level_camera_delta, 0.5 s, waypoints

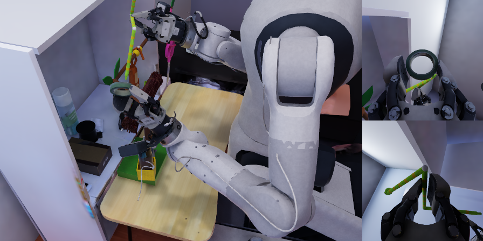R -133 408 836, -92 -37 -10, -34 91 -24, 9. L -137 483 605, -62 -78 0, 74 -58 -34, 57. Camera 957, 0 69 73, 100 0 0

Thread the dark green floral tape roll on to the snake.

R496461507471489496491 L498488545529512492460
